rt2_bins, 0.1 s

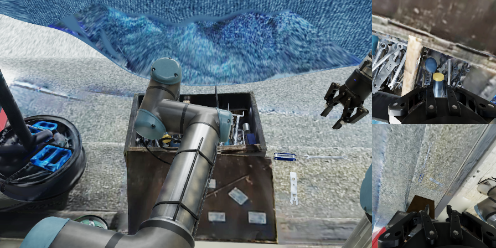R 475 -387 328, -3 44 -90, -100 -5 0, 53. L 635 98 276, 25 0 -97, -2 100 0, 30. Camera -93 263 1097, 65 -21 -73, -31 -95 0

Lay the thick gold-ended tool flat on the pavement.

0 128 128 128 128 128 128 101 128 128 144 128 128 128 255
